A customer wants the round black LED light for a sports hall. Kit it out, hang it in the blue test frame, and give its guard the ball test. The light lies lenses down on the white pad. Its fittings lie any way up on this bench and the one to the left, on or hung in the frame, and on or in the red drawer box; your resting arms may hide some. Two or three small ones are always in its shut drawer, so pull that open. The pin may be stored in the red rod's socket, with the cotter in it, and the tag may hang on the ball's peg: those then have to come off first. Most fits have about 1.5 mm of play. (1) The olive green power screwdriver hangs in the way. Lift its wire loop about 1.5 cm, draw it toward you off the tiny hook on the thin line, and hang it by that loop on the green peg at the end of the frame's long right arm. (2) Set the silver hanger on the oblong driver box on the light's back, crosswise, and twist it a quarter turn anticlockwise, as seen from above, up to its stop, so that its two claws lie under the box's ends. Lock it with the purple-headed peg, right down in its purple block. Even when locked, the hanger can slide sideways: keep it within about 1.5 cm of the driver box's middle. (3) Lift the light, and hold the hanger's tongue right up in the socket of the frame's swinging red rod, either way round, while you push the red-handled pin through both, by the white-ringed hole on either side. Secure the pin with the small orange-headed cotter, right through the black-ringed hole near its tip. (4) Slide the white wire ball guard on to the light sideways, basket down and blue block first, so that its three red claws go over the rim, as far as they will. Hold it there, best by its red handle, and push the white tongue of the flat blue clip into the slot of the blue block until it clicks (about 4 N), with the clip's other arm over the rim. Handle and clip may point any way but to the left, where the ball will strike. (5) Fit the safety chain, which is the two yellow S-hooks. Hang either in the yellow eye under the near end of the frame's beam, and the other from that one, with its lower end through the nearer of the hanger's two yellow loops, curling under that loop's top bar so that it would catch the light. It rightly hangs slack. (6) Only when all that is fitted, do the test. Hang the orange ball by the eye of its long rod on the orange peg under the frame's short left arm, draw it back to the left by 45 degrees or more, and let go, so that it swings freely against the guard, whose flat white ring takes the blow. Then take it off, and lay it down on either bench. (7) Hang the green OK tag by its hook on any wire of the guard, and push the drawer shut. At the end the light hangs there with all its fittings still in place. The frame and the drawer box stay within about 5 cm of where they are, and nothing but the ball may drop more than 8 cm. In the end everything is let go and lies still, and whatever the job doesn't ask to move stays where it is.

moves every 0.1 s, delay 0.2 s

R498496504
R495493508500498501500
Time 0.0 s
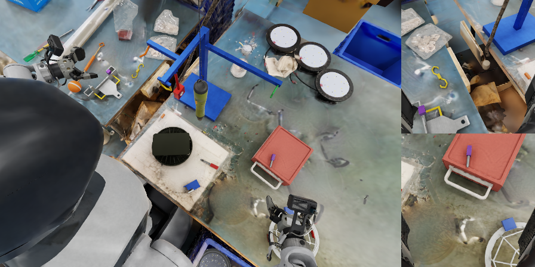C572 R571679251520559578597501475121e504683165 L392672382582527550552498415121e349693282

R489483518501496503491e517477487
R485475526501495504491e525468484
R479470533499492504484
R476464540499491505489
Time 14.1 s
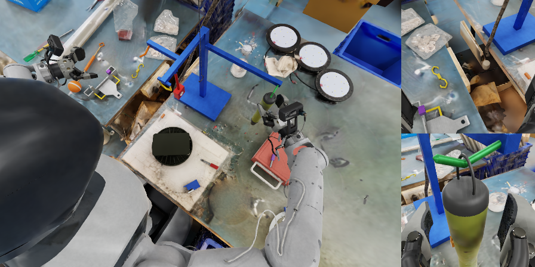C572 R558661336459500591591499541074e547623218 L392672382582527550552498415121e349693282

R515500468
R518509461497500496500
R517518459495499493500
R514530458492499488490
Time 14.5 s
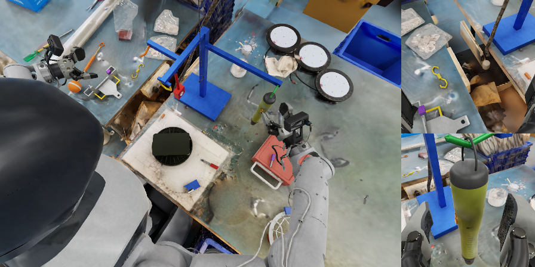C572 R561663326458502591591498542074e548624212 L392672382582527550552498415121e349693282

R511541457490498484490
R510544456489498483487
R510544456489498482492e497496478
R509544456490498482489e497496479
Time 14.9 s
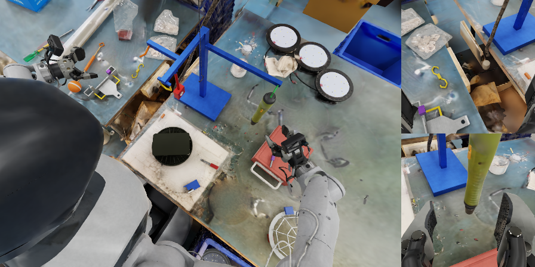C572 R566678309457522587587486547064e548624202 L392672382582527550552498415121e349693282

R509544457489498483493
R509545457489498483489
R508544457489497482492
R508544457489498483489
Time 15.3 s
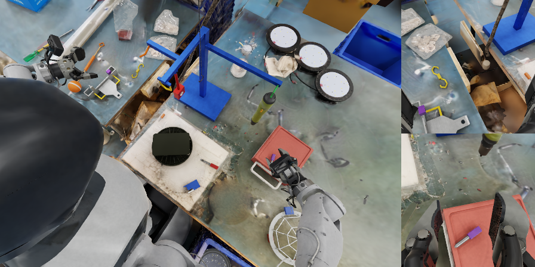C572 R569698290463547580579471554051e546624193 L392672382582527550552498415121e349693282

R508543458490498483493
R506539462491498485491
R505534467492498487494
R504526474494499490494
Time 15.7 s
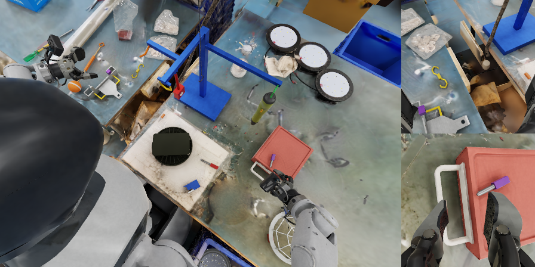C572 R573717272475568569567461563039e544626183 L392672382582527550552498415121e349693282

R503521479495500492500
R503514487497500494500
R501508492498500497500
R501504496
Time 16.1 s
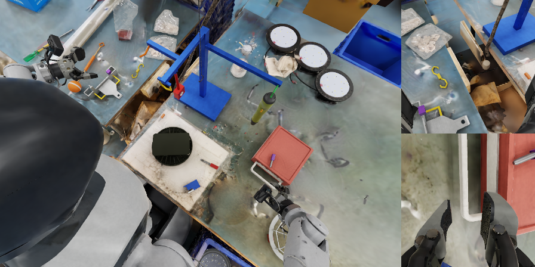C572 R575727262484577562560458568032e542629178 L392672382582527550552498415121e349693282

R500501498
hold
hold
hold
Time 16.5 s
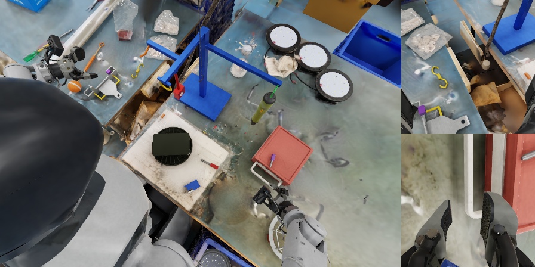C572 R575729261485578561559457569032e541630177 L392672382582527550552498415121e349693282

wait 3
R500504504
R499509507
R497519514
R495527521
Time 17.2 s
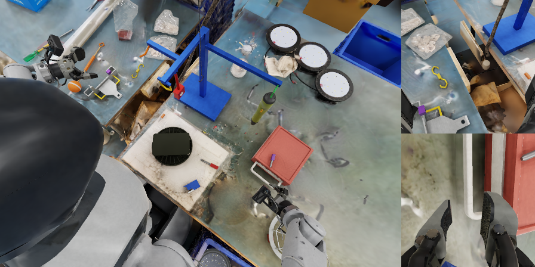C572 R575730262486578561560457568032e542629179 L392672382582527550552498415121e349693282

R493529520
R493528517
R492520509
R490513502
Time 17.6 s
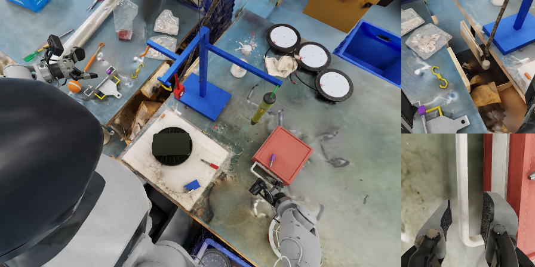C572 R574738270486578561560457568032e546628191 L392672382582527550552498415121e349693282

R487506490
R482502483
R478500474
R474500470
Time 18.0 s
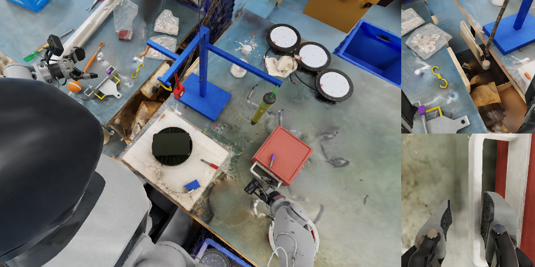C572 R570743269486578560559457569032e546630192 L392672382582527550552498415121e349693282

R473500469
R473500470
R474499472502503501500
R475497478505505501500
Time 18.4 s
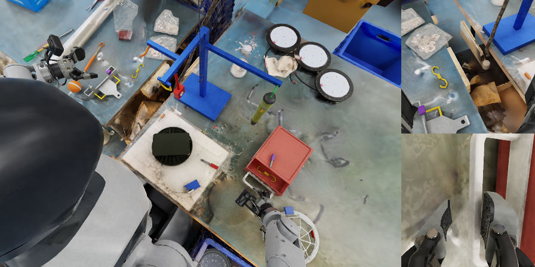C572 R559743256485580558556459571032e539634174 L392672382582527550552498415121e349693282

R476496474503503501500
R474500469
R480501476
R485501483
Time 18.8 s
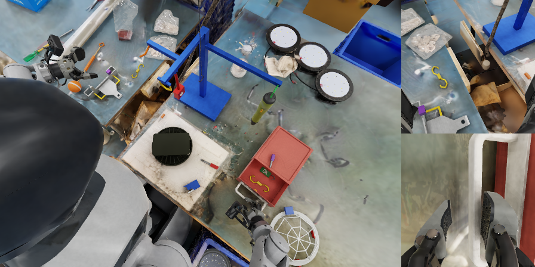C572 R550743246486578561558457569032e521648154 L392672382582527550552498415121e349693282

R490501489
R492501491
R496501494
R498500497
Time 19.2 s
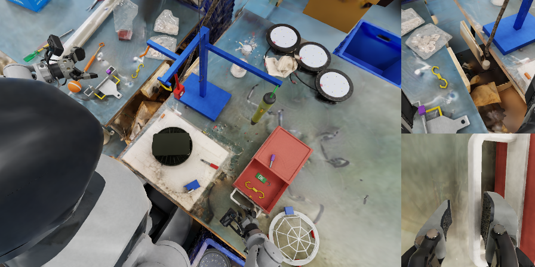C572 R544743240486578561559457568032e513649148 L392672382582527550552498415121e349693282

hold
hold
hold
hold
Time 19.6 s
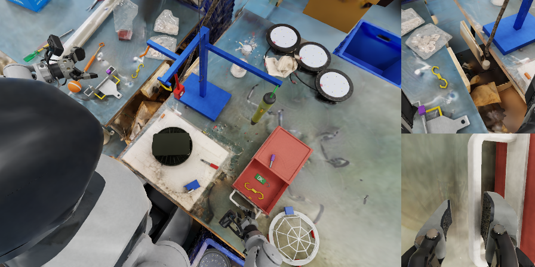C572 R544743239486578561559457568032e512648148 L392672382582527550552498415121e348693282

R501495497 L497500496497500498492
R503490494 L495500491494500495492
R504478491501502503500 L487501481487499490471e471484476
R503469490502503506500 L482502473480499486475e463478466
R491472512505508517500 L476508467475499485460
R477479535507512529500 L473510465472499484461
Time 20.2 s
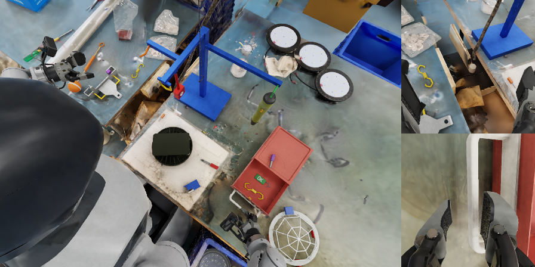C572 R544737236484577561561460568032e510647146 L390671376586523546551479416097e342689276

R471482548508512534500e530500518 L473520478476497495460e471470473
R471483551508512534500e538493523 L476528492481497506465e469468486
R468487549505511534500 L481535504485498516478
R466488548504511535500 L483540514488498522491
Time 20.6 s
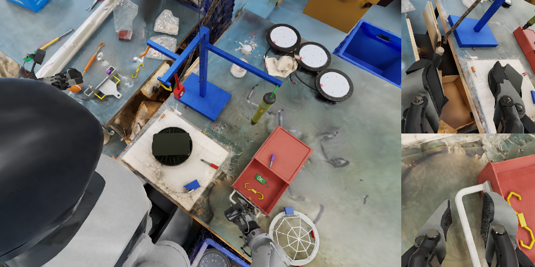C572 R534727250466558574585485551032e515647150 L380676366588526541548445431042e331679265

R465487548501510532500 L487544523492499529500
R463487546496509531500 L488548529494500534500e473470539
R459485545491506529500 L490549534495502536500e474465550
R449492542486501528500e535473574 L489553535495503539500
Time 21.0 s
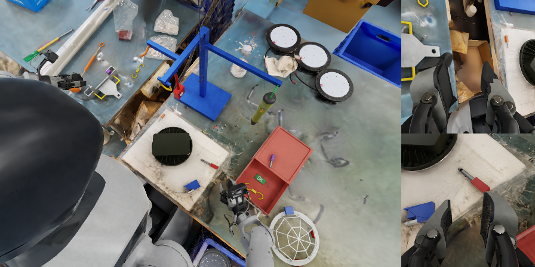C572 R521719272459532585590529532032e532641165 L373693373570561538569457442027e321670274

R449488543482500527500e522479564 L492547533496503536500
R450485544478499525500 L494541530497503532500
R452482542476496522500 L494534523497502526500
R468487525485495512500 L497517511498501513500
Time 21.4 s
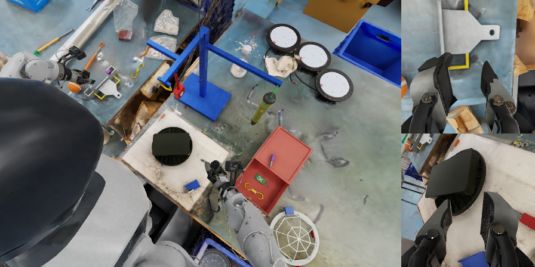C572 R504713290453532582570570513032e546629192 L368714388529590532582494443027e315657296

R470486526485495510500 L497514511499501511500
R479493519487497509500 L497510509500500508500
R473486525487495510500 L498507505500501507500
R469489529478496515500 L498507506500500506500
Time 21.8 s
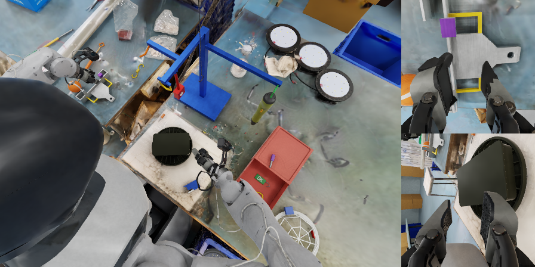C572 R490708301441540570552585494032e547622211 L366722394509595530581511442027e317648310

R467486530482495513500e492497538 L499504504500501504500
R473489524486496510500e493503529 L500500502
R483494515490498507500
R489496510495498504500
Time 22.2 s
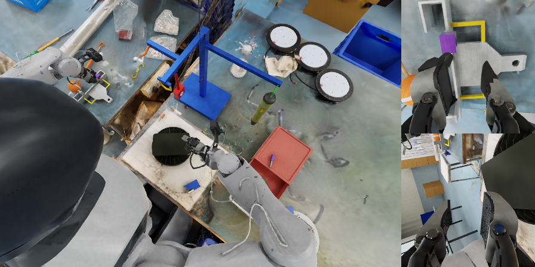C572 R479703312430544556535590473032e545618225 L366724395503595530579516441027e318644315

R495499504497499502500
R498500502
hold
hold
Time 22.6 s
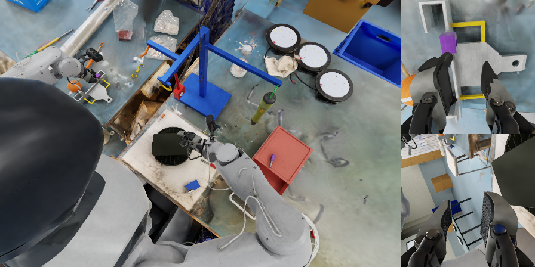C572 R475702315427544552530589467032e544619230 L366724395503595530579516441027e318645314

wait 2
L485500492499499500500
L470500483499498500500
L467502480499497500500
L472502482
L484501490
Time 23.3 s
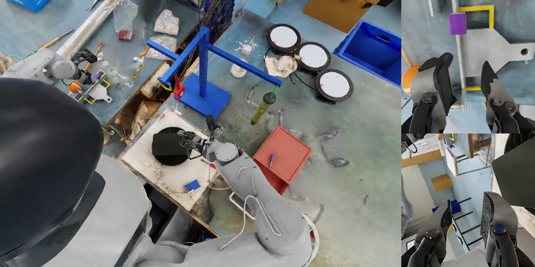C572 R475702315427544551530589466032e544619230 L359724392502596529580516442027e316647309

L494501496
hold
hold
L500506501
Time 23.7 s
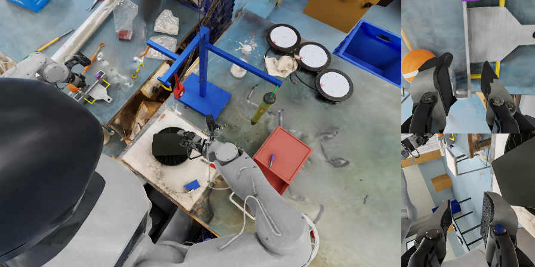C572 R475702315427544551530589466032e544619230 L353724388502596529581515443027e314649303

L500512502500499500500
L499523506
L500530509
L499530507
L500526507500500501500
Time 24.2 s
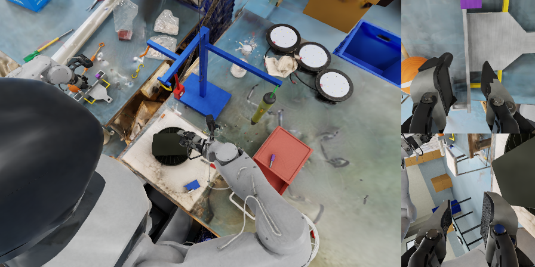C572 R475702315427544551530589466032e544619230 L354731390502596529581515444027e315649305

L500517506
L500511504
L500505503501500500474
L500502501500500500474
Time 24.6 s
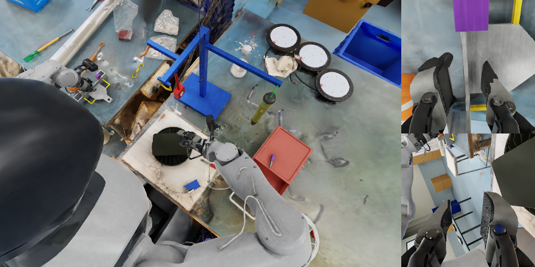C572 R475702315427544551530589466032e544619230 L354740393502596529581516444027e317650310

L500501500500500500486
hold
hold
hold
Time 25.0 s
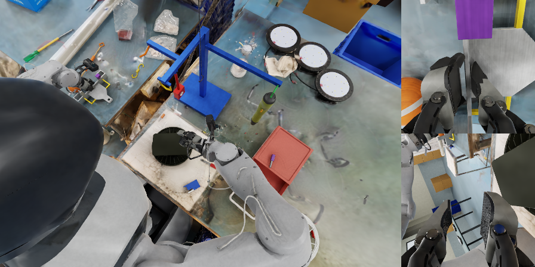C572 R475702315427544551530589466032e544619230 L354741393502595530581516444005e318651310

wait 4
R495500503 L500494499
R490500506 L500488499
R476500513500499500500 L513480494498499497496
R466501519 L526474488496500495496
R458500521500497501500 L543477478494501492496
R456501522499497501500 L552481471492500490496
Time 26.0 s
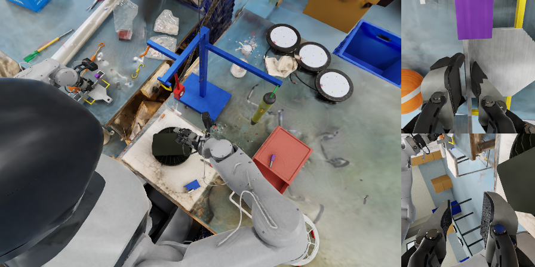C572 R469702319427545551530589466032e542620235 L357736390504596526582512444005e317650309

R462501519 L557483467491500489496
R468501515 L558482469492500489496
R480501510500498500500 L558483467491501489496
R487501506e488495514 L558483467491501489496
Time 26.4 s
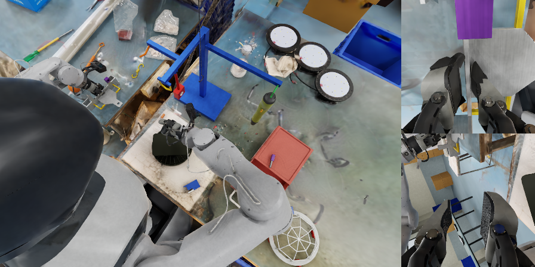C572 R454702328425544549530589466032e536622247 L377729377516598514583494445005e317651309

R495501503e491492510 L557482467491500489496
R498501500 L557482467491500489496
L553484470492501490496e510506512
L548485473493501491496e510505512
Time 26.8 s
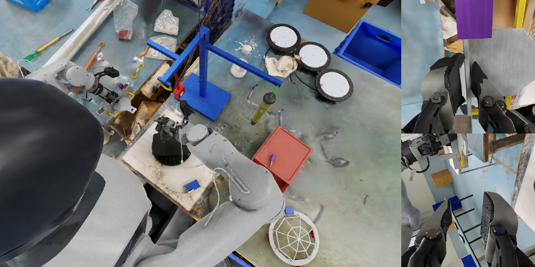C572 R449702330424544548531589467032e532621252 L400723363531595500581474448005e320655311

L537487479495501494496
Re496493504 L531489483496501494496
Re495492504 L521492488497501495496
L514494493498500497496
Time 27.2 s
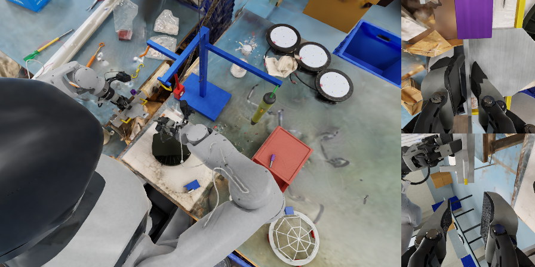C572 R449702330424544548531589467032e532621252 L417719352541591491578460451005e324658315

L507496497e501495505
L504497499e499493504
L500498501
L500497501
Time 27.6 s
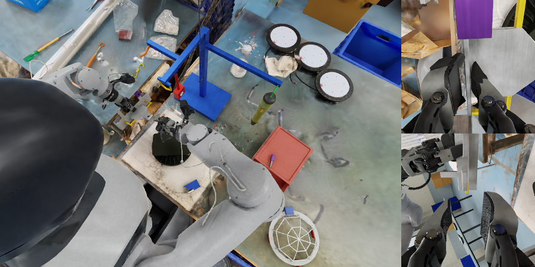C572 R449702330424544548531589467032e531619253 L421718349544589489576456453005e326660316

L500497501
L501498501
hold
hold
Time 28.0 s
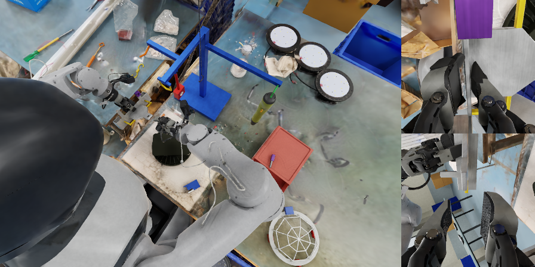C572 R449702330424544548531589467032e531619253 L421717350544589489576456452005e326659316

R496503503
R492505507
R482509514499499501500
R475512519499498501500
R474513516
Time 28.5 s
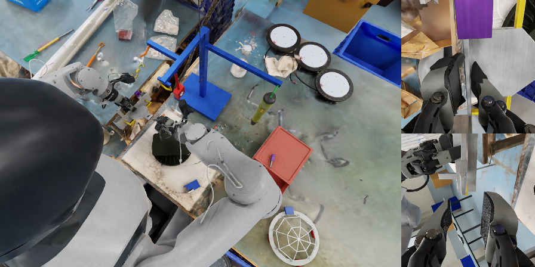C572 R447703332424544548531589467032e529620256 L422717350544589489576456452005e326659316

R477512513e478508521
R484509509e480502516
R489508505
R495505503500499500468
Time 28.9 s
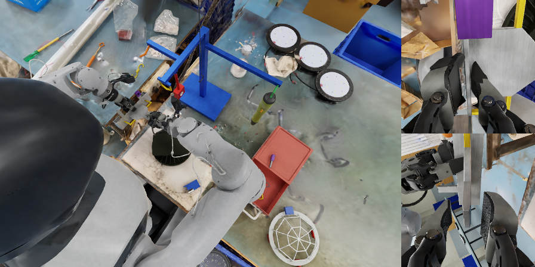C572 R438707338423544546530589466032e522625263 L422717350544589489576456452005e326659316

R499502501500500500468
R500501501500500500482
R500501500500500500492
R500501501500500500492
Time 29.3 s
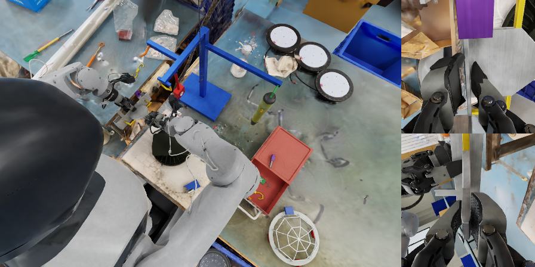C572 R436709339423544546531589467009e519625265 L422717350544589489576456452005e326659316

R500501500500500500492
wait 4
L500500500500501500516
L500500500500501500516
L499500500500500500512
R500497502 L498501500
R500497502
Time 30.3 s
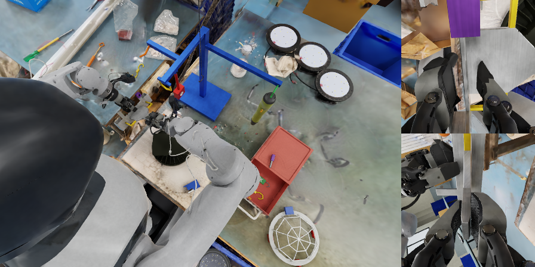C572 R436710339423545545532589466009e519626265 L422717350545589489576456452019e326659317

R500497502
R499497501
R500497501
R500498501
hold
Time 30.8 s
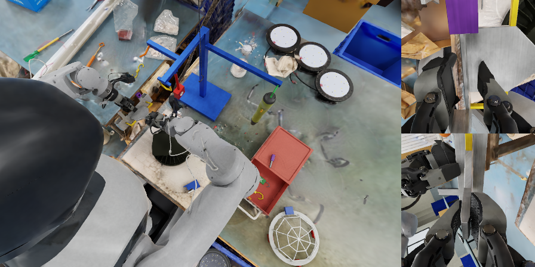C572 R436709339423544546531589467009e519626265 L422717350544589489576456452020e326659316

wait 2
R504498498
R508495495
R511491486496503495492
R512490478493506490492e502459489
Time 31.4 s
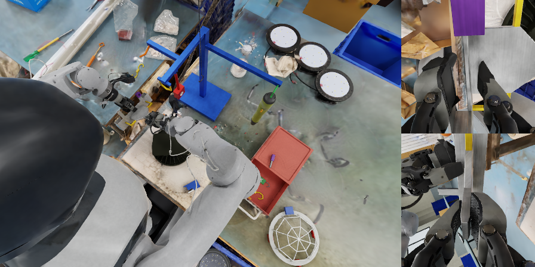C572 R437708339423544546531589467009e520624265 L422717350544589489576456452020e326659316

R504487465487510480492e491439488 L499501502
R497486455482513472492 L496503507502498502500
R495485451483509471492 L493504513503497503500
R496489450483504472492 L491506520505495503494
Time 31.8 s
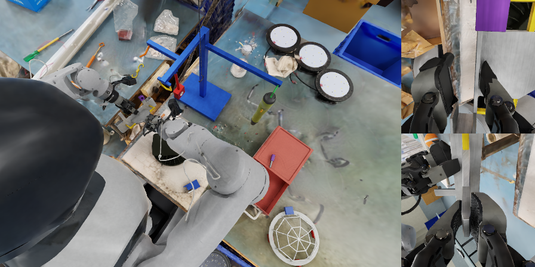C572 R439703331440563548540577450009e519610261 L424715345546587484573452451026e326659316

R500500500500500500492 L492504520504496502494
R500500500500500500492 L496502508
R492494502502498501493 L497502505
R496499502501499501492 L497502506
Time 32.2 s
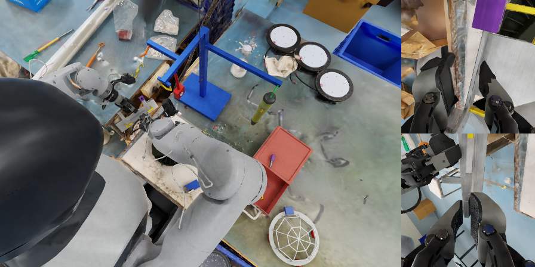C572 R435698330445568549542573447008e515602260 L422716348545588487575455451023e325659316

R498500500500500500492 L498501504
L499501504
L499501504
L499501504
